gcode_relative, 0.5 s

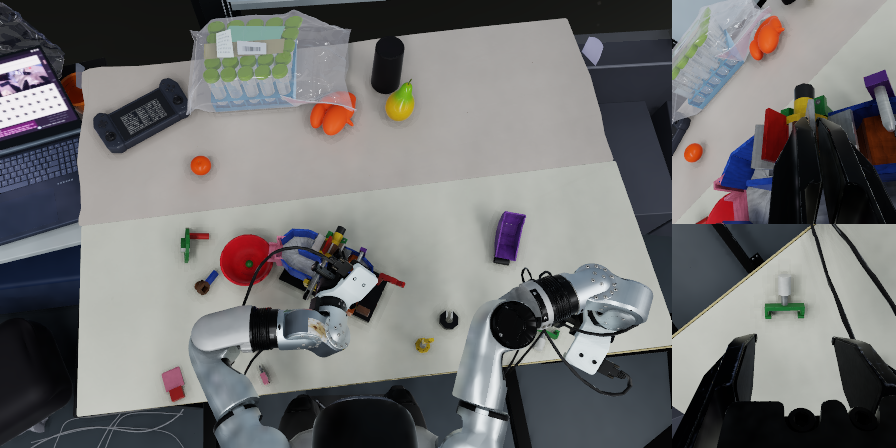R 202 -362 145, -5 4 -100, 49 87 1, 45. L 341 28 145, 91 -14 -39, -36 -72 -59, 3. Camera 64 33 1021, 36 0 -93, -1 -100 -1

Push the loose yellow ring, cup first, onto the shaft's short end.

T1 G91 G1 X0.0 Y0.0 Z0.0 A0.0 B0.0 C0.0 S45.1
T2 G91 G1 X0.7 Y0.1 Z-0.4 A0.1 B-0.7 C0.1 S0.0
